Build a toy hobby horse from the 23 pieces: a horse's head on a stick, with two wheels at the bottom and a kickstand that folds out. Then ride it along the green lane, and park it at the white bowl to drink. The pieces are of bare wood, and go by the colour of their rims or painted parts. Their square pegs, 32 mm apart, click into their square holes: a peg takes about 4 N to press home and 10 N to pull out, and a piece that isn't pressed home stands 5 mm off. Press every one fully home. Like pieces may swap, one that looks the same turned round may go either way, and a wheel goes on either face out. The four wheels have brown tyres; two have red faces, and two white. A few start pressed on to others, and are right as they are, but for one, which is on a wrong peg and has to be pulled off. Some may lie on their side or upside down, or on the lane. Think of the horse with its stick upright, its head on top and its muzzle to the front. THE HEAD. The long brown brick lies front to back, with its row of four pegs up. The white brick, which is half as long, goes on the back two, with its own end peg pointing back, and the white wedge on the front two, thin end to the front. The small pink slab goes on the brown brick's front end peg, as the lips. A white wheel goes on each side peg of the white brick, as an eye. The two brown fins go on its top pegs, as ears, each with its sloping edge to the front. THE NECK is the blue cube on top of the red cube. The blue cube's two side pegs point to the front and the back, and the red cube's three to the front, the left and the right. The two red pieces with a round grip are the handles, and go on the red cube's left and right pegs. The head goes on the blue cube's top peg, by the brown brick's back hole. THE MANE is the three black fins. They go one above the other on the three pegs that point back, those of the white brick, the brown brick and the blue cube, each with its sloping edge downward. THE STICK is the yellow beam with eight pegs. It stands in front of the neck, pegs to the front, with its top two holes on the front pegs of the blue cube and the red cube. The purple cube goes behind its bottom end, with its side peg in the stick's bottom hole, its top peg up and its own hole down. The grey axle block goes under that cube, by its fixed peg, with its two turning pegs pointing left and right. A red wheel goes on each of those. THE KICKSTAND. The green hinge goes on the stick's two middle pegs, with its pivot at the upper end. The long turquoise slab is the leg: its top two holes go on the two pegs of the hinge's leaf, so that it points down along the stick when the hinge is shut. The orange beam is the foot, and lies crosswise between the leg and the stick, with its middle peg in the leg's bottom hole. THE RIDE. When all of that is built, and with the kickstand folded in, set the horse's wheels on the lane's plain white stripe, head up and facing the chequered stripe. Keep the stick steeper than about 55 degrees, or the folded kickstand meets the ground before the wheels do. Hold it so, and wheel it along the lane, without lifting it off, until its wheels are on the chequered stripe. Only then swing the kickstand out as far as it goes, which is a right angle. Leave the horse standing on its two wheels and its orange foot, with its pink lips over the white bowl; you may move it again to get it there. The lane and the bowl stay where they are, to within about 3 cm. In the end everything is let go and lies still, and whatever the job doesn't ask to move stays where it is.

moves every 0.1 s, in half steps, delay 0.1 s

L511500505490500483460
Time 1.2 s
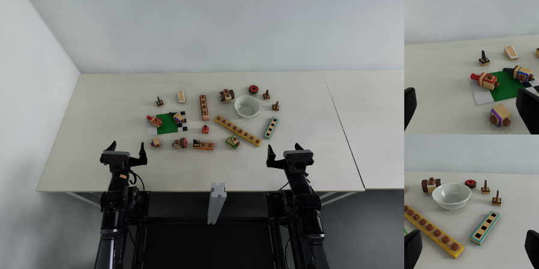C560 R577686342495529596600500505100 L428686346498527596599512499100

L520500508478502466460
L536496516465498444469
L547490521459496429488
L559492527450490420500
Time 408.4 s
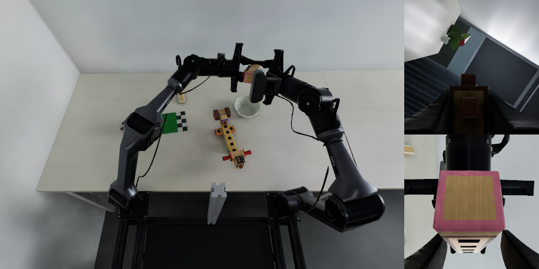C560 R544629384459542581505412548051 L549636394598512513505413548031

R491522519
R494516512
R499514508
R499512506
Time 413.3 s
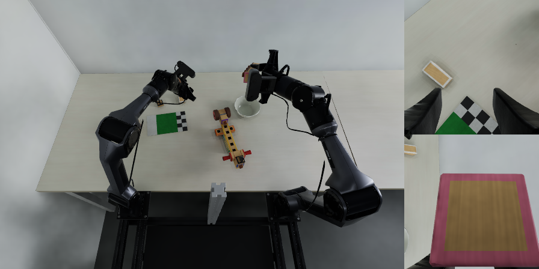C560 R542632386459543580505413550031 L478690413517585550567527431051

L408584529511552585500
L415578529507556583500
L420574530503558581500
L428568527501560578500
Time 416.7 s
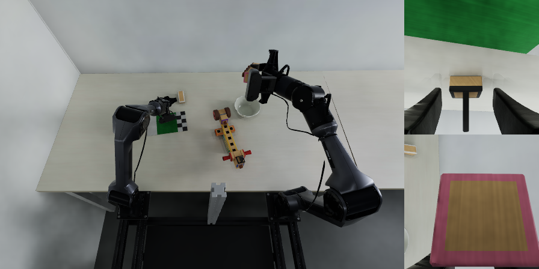C560 R542632386459543580505413550031 L443729427474572565407499465051

L496508522
L499500516
L501496509
L502496506
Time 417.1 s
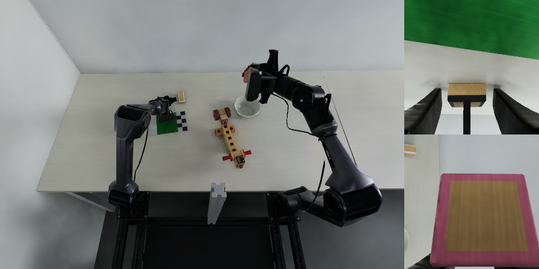C560 R542632386459543580505413550031 L442731429475572565407499464051

L501496504
L502496506
L501496504
L501496504
L501496502
hold
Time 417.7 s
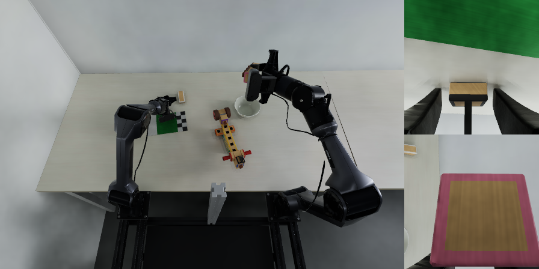C560 R542632386459543580505413550031 L442731430475571565407500464051

hold
hold
L501498502502500499460
L501498502502500499460
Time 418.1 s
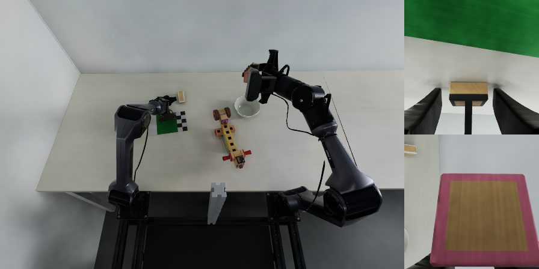C560 R542632386459543580505413550031 L442731430475571565407500464036

L500498500500500500464
L500500500500500500471
L500500500500500500471
L500500500500500500471
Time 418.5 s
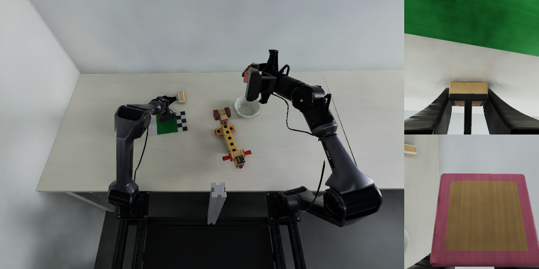C560 R542632386459543580505413550031 L442731430475571566407501464031

L497486500
L497474500
R500504500497502502490 L503446498
R503506500495502506490 L510422497503500498490
R502524499479510525490 L541428488504500482490
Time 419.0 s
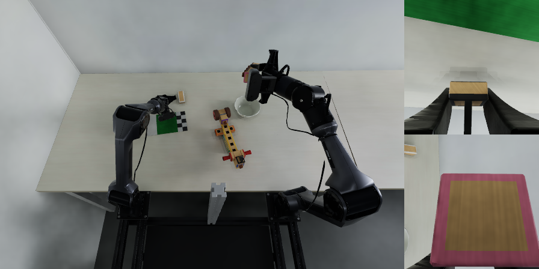C560 R542632386459543580505413550031 L442727430475572565407500465031

R498544497465516544490 L565446478506500467490
R498560494451526559490 L593466466504500453490
R497572492445528564490 L609478457502502447490
R497574490441532566490 L613476452501500443490
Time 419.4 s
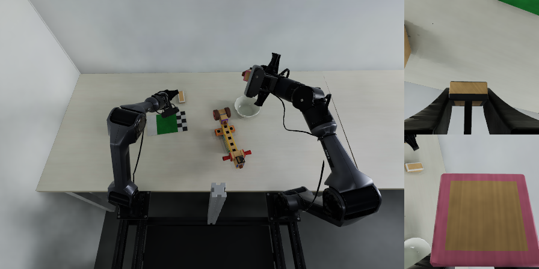C560 R541638385455547576533430564031 L453717426489573568409520464031

R497572490441532569490 L610472451501500443490
R496568488441534569490 L606466449500500441490
R496564488440534567490 L604464446498500442490
R497560485440536567490 L600460444496498442490
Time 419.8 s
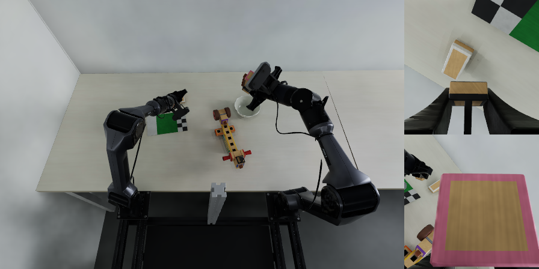C560 R540647383450552569565470570031 L470712419511572568419547464031

R497558485441536566490 L599458442496498442490
R496556483440536564490 L593454441494498443490
R496554483440536564490 L589450439493498441490
R496550483440538564490 L585448437493500441490
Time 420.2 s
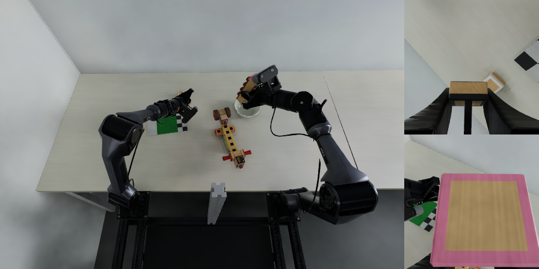C560 R539654381444554564581517556031 L484705410531567567437568462030

R496548483440538564490 L581446435491500443490
R496544483440538564490 L579442434490500441490
R497542485439538563490 L573440433488500442490
R497540485439538563490 L567436433488500442490
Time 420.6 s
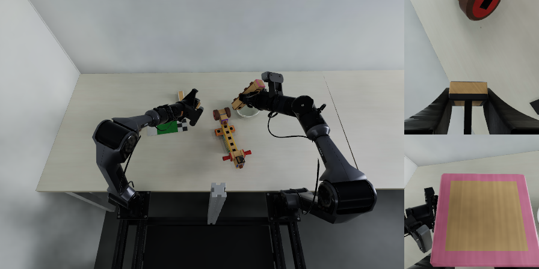C560 R538659379440553560578555530031 L495697402548559565457580459030

R497538485439538563490 L562434432487502443490
R497534485440538564490 L556434431486502442490
R497532485440538564490 L553432430484502443490
R498530487440538564490 L548430429484504443490
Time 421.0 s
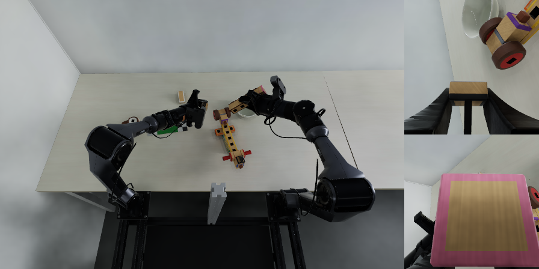C560 R538664378436549559552584487031 L505686391565545562485587453030

R499528488440536564490 L542428431484504443490
R499526488442534561490 L537430435483504446490
R499522488444532559490 L534432437483504448490
R500518490460524543490 L538450453488504462490
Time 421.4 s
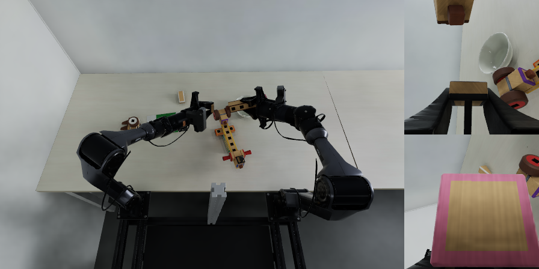C560 R538666377433546559521587456031 L510677382575531558505585447030

R499514491474514529490 L544466472491502474490
R497510492486504515490 L538482485494500485490
R497508492491500509490 L531488492496500491490
R496510491493498505490 L522494497
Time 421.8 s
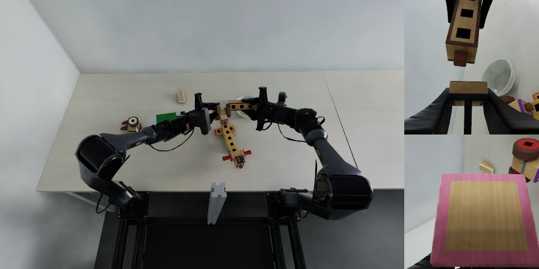C560 R539667378433543560504583444031 L517671377579523556516581444030

R496510491493498505490 L513498498
R496510491495498503490 L507502500
R497508492 L506502498
R499504496 L506500498
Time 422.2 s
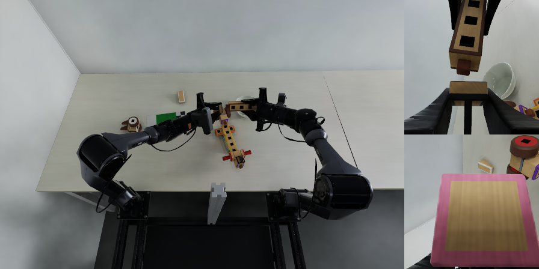C560 R538667377432544559503582443031 L518671377579523556516581444030

L506500498
L504500499
hold
hold
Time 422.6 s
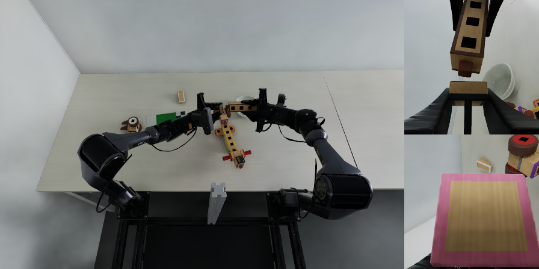C560 R538668376431544558503582442031 L518671377579523556517580443030

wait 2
L508498501500502497490
L517496503502504496490
R499500498 L518496502
R497500500 L517494500
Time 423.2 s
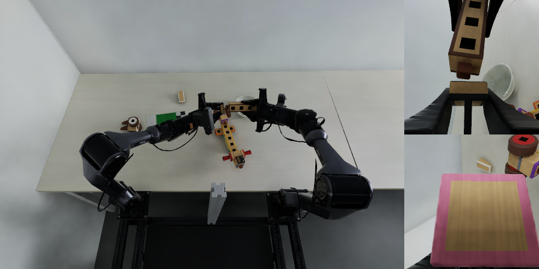C560 R538668376431544558503582442031 L520672378580523556517580443030

R496500498 L512492499
R493498497500498500490 L509492499
R493500497 L505492497
R493498497 L505488497
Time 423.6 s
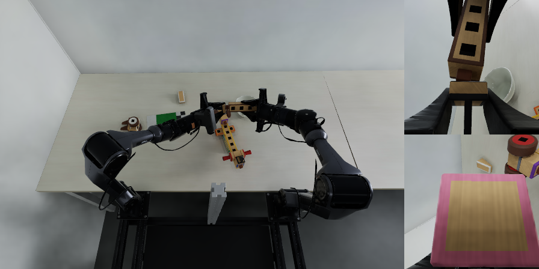C560 R538668376432544558503582442031 L521671378580522555517580443030

R495500496 L507486495
R495500496 L507482493
R495502496 L506476491505504497490
R495502496 L506470491505504497490
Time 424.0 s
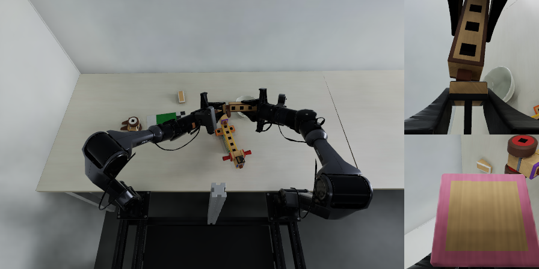C560 R539668377432544559503581442031 L521672378580523556517580442030

R495504496499496498490 L506464488505504494490
R495506496 L506458488505504494490
R495504496 L506460488507504495490
R494504495 L507466490507506495490
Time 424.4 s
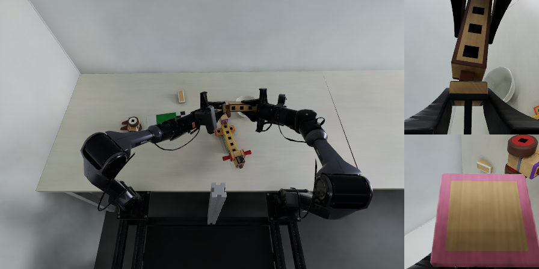C560 R539668377432544559502581442031 L521670378580523556518579442030

R494504495 L507470490507506495490
R494504495 L506472491507504495490
R498504497 L504472492507504495490
R498504497 L505472494508504494490
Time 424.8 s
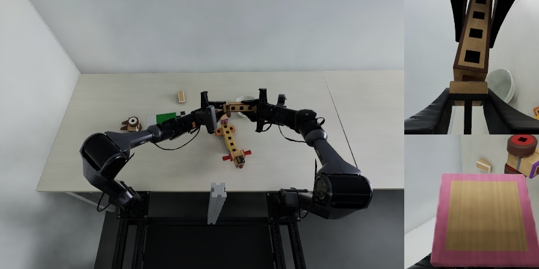C560 R538668376431544558502581442031 L522670377580524555516580442030

R498504497 L504474495505502494490
R498504497 L504474495505502494490
R498504497 L504476495505502494490
R499504498 L504480495505502494490
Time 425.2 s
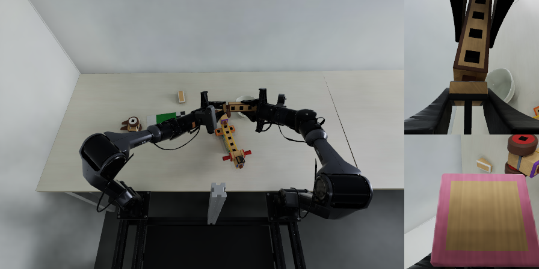C560 R538668376431544558502581442031 L522669377580524555516580442030

R499504498 L505480497505502494490
R499504498 L505482497504502495490
R498504497 L507484495503502498490
R495504496497498500490 L508488494502502503490
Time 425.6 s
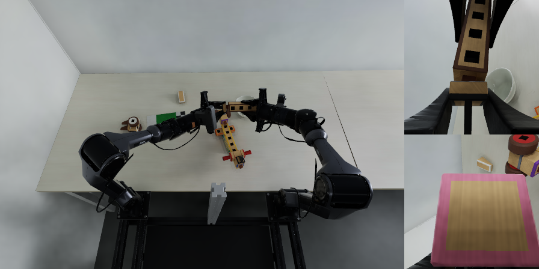C560 R538668376431543558503581442031 L521669377580523555516580443030

R494502495 L508492494501500509490
R494500495498498501490 L509496496500498514490
R494500495 L514500495501498519490
R493500493501496502490 L515502494502500520490
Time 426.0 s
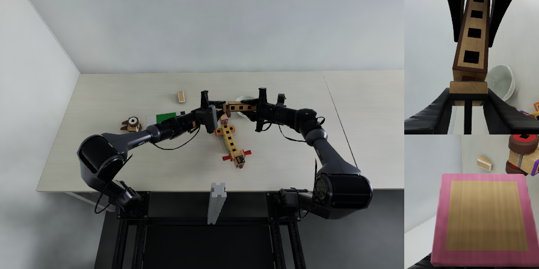C560 R538667376431543558502581442031 L521669377578528556512581443030

R484498487500492503490 L525502490504502519490
R477498482500490503490 L534502486503504518490
R472498478496488505490 L533496484502502513490
R467498474496486505490 L532492482501500509490
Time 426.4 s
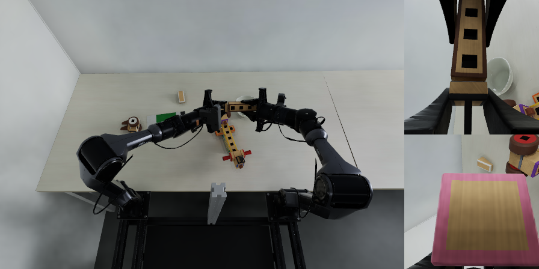C560 R538667376431544558504582443031 L523669377574535558505582443030

R466498473495486506490 L527494483497502500490
R466498473496486508490 L527496483496506491490
R466496473496486508490 L531494481502514489490
R466496473496486508490 L531494481509522491490
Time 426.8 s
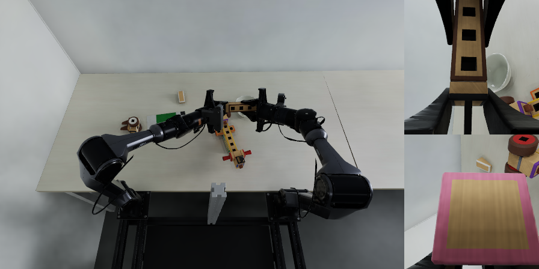C560 R538668376431544558505582443031 L523669377572537559505582443030

R466496473494486509490 L532488480512520496490
R466496473494486509490 L532484480514516502490
R477496482495492506490 L521494488507506503490
R491498491496498505490 L508504497500498503490
